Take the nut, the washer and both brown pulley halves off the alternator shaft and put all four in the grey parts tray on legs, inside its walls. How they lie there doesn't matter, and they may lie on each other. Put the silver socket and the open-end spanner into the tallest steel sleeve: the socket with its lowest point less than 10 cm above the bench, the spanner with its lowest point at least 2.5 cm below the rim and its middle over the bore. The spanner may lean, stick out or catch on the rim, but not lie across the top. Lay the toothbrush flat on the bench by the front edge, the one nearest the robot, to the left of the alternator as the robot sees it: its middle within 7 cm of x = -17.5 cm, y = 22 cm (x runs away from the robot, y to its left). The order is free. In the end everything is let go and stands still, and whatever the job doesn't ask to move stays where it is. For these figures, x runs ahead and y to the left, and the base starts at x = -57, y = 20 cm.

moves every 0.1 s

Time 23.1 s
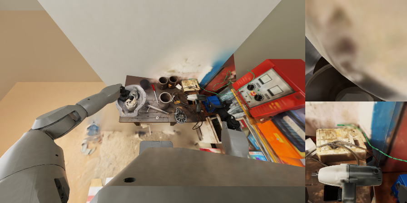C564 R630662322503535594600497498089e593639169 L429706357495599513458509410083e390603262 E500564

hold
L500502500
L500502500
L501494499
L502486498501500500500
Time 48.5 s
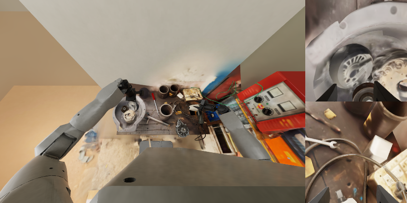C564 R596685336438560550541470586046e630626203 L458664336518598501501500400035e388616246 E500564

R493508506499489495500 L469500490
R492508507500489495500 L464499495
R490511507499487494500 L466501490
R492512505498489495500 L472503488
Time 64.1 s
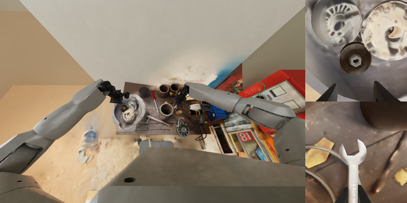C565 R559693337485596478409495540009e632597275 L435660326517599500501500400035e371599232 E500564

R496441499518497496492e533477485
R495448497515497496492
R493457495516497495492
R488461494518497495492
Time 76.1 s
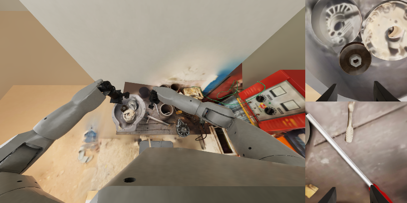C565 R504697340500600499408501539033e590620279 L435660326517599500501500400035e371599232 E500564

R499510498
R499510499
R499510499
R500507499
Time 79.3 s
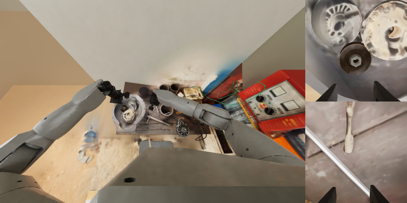C565 R504708339500600499409500542033e587623277 L435660326517599500501500400035e371599232 E500564

R498530487
R496527487500502500500
R497516491
R498514493500502499500
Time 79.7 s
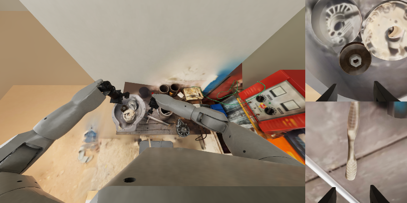C565 R503716335500600498410500543033e585625274 L435660326517599500501500400035e371599232 E500564

R499515494
R498515494501502500500
R497511494
R499512495
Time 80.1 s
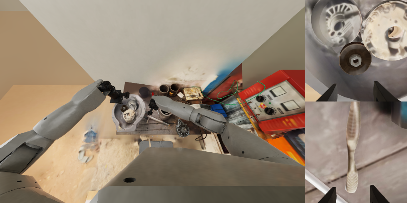C565 R503720333500600500411500546033e584627273 L435660326517599500501500400035e371599232 E500564

R500511497
R500510499
R499509499
R499509499
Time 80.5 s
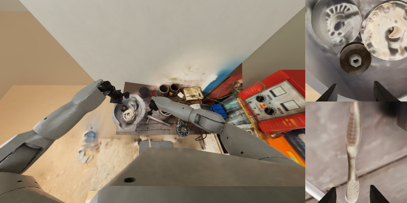C565 R503723333500600500411500546033e582627272 L435660326517599500501500400035e371599232 E500564

R499508498
R500506498
R500504499
R500503499
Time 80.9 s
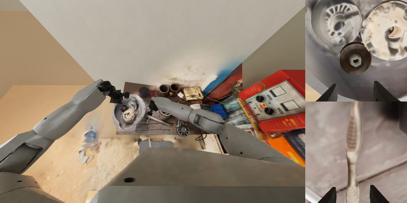C565 R503725333500600500411500546033e582628272 L435660326517599500501500400035e371599232 E500564

R500502499
R500502499
R500503499
R500503500
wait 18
R500502500500500500489
R500503500500500500489
R500503500500500500472
R500502499500500500479
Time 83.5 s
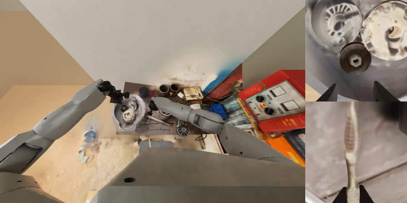C565 R502725333500600500411500546012e581628272 L435660326517599500501500400035e371599232 E500564

R501502499500500499489
R501503500500500500489
R500502500500500500489
R500500502501498499490
R500499505501497499490
R501500505501497499490
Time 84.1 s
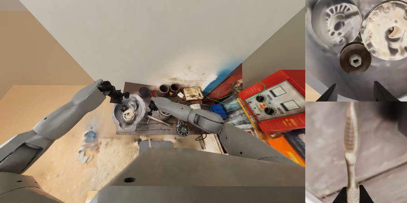C565 R502725333500600500411500545012e581628272 L435660326517599500501500400035e371599232 E500564

R500500505501496499490
R500501507501495499490
R501501508500496499490
R502500509501496499490
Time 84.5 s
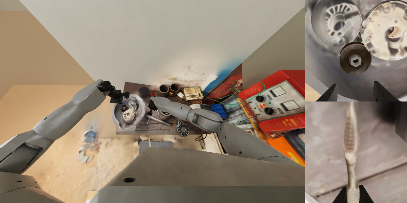C565 R501725334501600500408501540012e579627273 L435660326517599500501500400035e371599232 E500564

R501500511501495499490
R499499512501495500490
R500500500500500500490
R500500500500500500490
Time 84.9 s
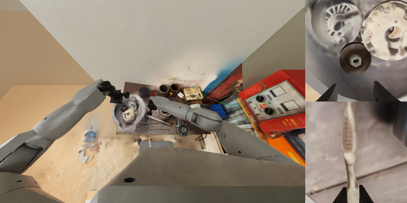C565 R500725335500600500407500536012e578626274 L435660326517599500501500400035e371599232 E500564

R502501500
R502500502
R502501500
R501503500
R500505501
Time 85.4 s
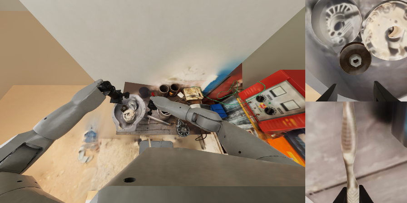C565 R500725335500600500407500536012e578627274 L435660326517599500501500400035e371599232 E500564

R498504502
R497504504
R496503505
R498503504
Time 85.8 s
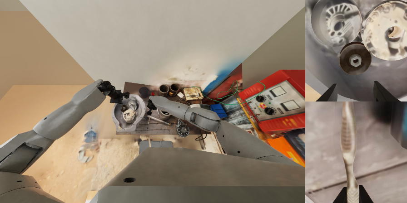C565 R499725335503600499406503535012e576626275 L435660326517599500501500400035e371599232 E500564

R499503505
R499503505
R500503504
R501503504
R500503504
R499502504
R499502504
R500502504
R500502504
R500502504
R499502503
R500502503
R500502503
R500502504
R499502503
R500503503
R501503503
R501503503
R500503503
R501502503
R501502503
R501503503
R500502503
R500502503
R499502504501503501490
R498501504502506501490
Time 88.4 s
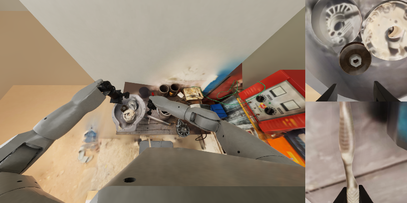C565 R499725335502600499407502536011e576626275 L435660326517599500501500400035e371599232 E500564

R498502504502509501490
R497503505501509501490
R497503506501509501490
R499503504501507500490
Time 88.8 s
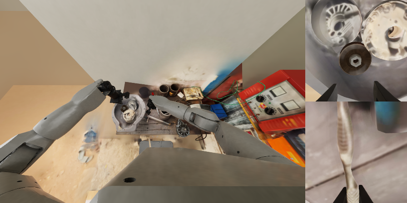C565 R498725338501600501411501545011e575627274 L435660326517599500501500400035e371599232 E500564

R500503500500504500490
R501503499
R501503499
R501503499
R501502499
R501502499
R500502499
R500502499
R500502499
R500502499
R500502499
R500502499
hold
R499502499
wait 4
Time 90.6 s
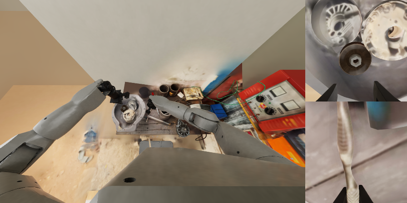C565 R498725338501600502412500548011e574627274 L435660326517599500501500400035e371599232 E500564

hold
hold
hold
R500502500
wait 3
R501502503501500500507
R502501506
R503501508
R504501510
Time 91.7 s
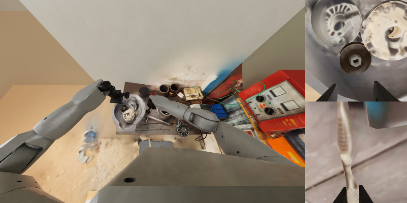C565 R498725338501600501412500548012e574627274 L435660326517599500501500400035e371599232 E500564

R500500500500500500500
R500500500
hold
R501500503
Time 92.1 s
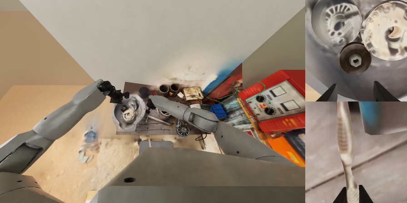C565 R497725338500600501412500548012e574627274 L435660326517599500501500400035e371599232 E500564

R500500504
R501500504
R501499504
R501498505502500499500
R501499506
R502501505
R502501506500499500500
R503501508
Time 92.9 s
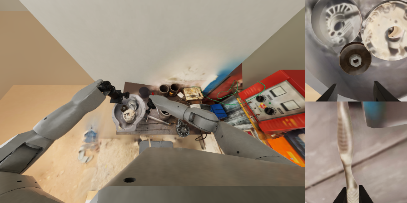C565 R498725338501600501412500548012e574627274 L435660326517599500501500400035e371599232 E500564

R503500510501499499500
R503501510
R500500500500500500500
R500500500
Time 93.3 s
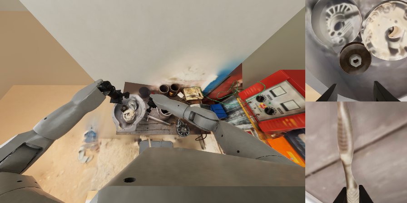C565 R500725341502600501412501548012e574626275 L435660326517599500501500400035e371599232 E500564

hold
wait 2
R499501503
R500501505500499500500
R501501507500498500500
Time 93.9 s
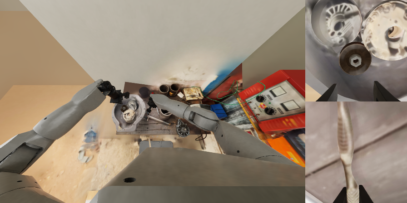C565 R500725341502600500412501547012e574626275 L435660326517599500501500400035e371599232 E500564

R500501508501497500500
R499501507
R499501507501498499500
R499500510501497499500
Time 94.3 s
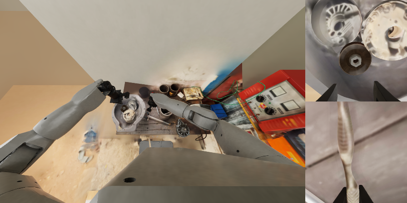C565 R500725343501600500411501545012e572625276 L435660326517599500501500400035e371599232 E500564

R498499510
R499500512501498500500
R500501512501497500500
R501501512502497500500
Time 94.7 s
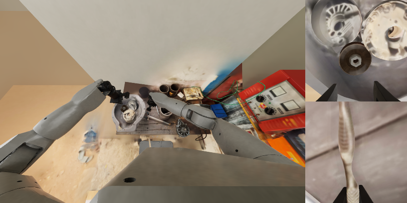C565 R499725344502600498409502541012e570625278 L435660326517599500501500400035e371599232 E500564

R500500500500500500500
R500500500500500500500
hold
R500501502
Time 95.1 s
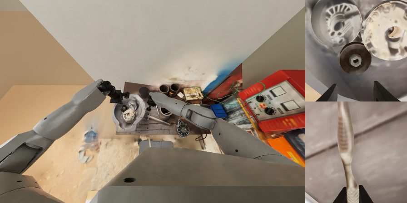C565 R498725345501600499409501541012e570624278 L435660326517599500501500400035e371599232 E500564

hold
R500501502503501499500
R500501502505502498500
R501501502505504498500
R500502502503505500500
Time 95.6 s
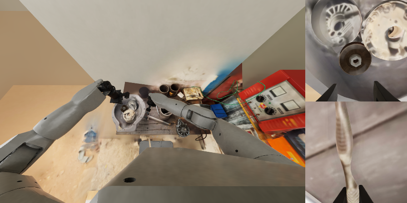C565 R499725345503600502410502543012e570625277 L435660326517599500501500400035e371599232 E500564

R501502504502504500500
R500501506
R501501509
R502501511
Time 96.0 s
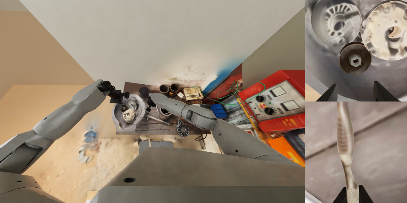C565 R499725346503600503411501545012e570625277 L435660326517599500501500400035e371599232 E500564

R500500500500500500500
R500500500500500500500
hold
R501502502
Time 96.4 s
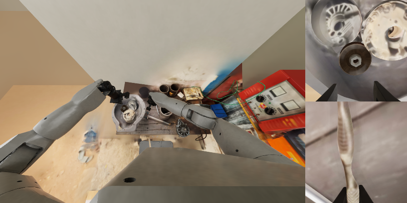C565 R500724347503600504411501546012e570624278 L435660326517599500501500400035e371599232 E500564

R501503500
R501503500
R500502502
R499502505500498500500
R500502507
R498501508500497500500
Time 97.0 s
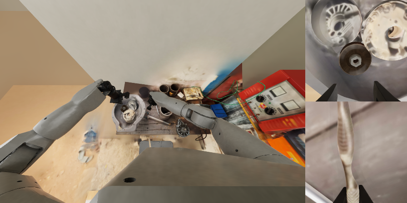C565 R500725349503600503411501545011e569624278 L435660326517599500501500400035e371599232 E500564

R497500506
R497500506501497500500
R498500506502497499500
R499500506502497499500
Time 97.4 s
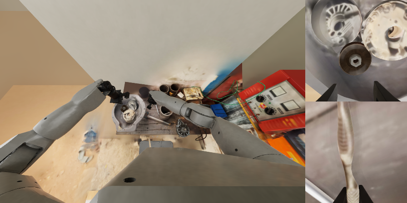C565 R500724351503600504409501542011e568623279 L435660326517599500501500400035e371599232 E500564

R498499506501497500500
R498499507501497500500
R499500506
R498499506502497499500
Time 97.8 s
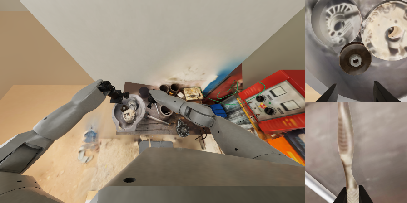C565 R500723354503600505408500540011e567622281 L435660326517599500501500400035e371599232 E500564

R497498505502497499500
R498498505502497499500
R497497506503497499500
R498497507503497499500
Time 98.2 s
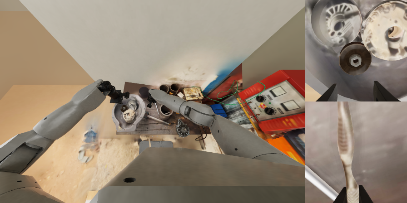C565 R499722356504600509407501536011e566621282 L435660326517599500501500400035e371599232 E500564

R498497506503498499500
R497498504
R497498504502498500500
R497498505502497500500
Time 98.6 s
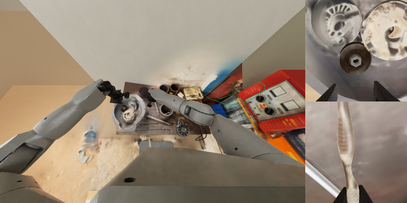C565 R499720358504599511406500534011e566620282 L435660326517599500501500400035e371599232 E500564

R497497506503497499500
R498498505502498499500
R498500502
R498501500
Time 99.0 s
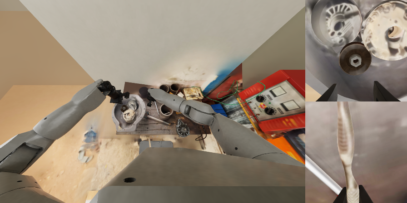C565 R498719360504599514405500533011e566620283 L435660326517599500501500400035e371599232 E500564

R498502499
R499502499
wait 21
R501496500500500500490
R503491501
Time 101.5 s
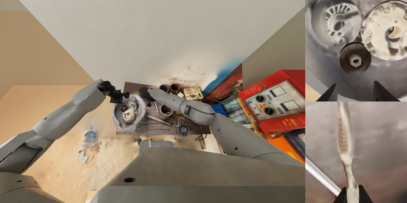C565 R497718359504599514405499531011e567620283 L435660326517599500501500400035e371599232 E500564

R504487501
R507488502
R510475502
R507461502
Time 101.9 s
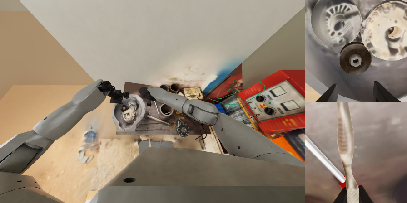C565 R498710358505599513405501530011e572618284 L435660326517599500501500400035e371599232 E500564

R505452499500502501490
R507452496
R510458484500504501490
R515463477500507501490
